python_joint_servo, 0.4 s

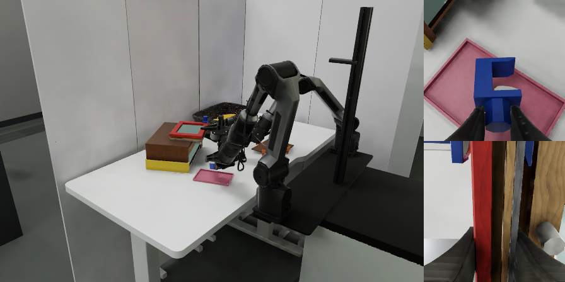R joints 53 137 -75 26 -60 77, 427 107 123, 87 49 0, 0 0 -100, 26. L joints -10 80 -14 41 -14 -16, 258 214 65, 57 -30 -76, -53 -85 -6, 18. Camera -441 1112 636, 59 -71 -38, -77 -64 1
right.servo_j([0.932, 2.391, -1.307, 0.455, -1.055, 1.339])
right.gripper.move(0.026)
left.servo_j([-0.168, 1.400, -0.251, 0.710, -0.246, -0.284])
left.gripper.move(0.018)

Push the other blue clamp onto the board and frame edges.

right.gripper.move(0.000)
left.servo_j([-0.277, 1.385, -0.372, 0.416, 0.048, -0.442])
left.gripper.move(0.004)
